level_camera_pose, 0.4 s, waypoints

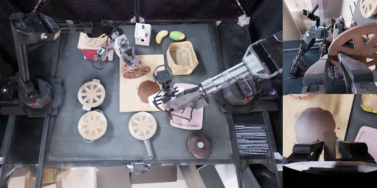R 87 808 263, -13 87 47, 96 0 27, 24. L -25 684 350, 51 4 -86, -1 100 4, 17. Camera 874, 0 95 32, 100 1 0
R522702316487587547596500527024 L494671338551504414499600504017

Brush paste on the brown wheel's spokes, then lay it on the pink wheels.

R514704314487590542596501529000 L495668341553499415500600499000
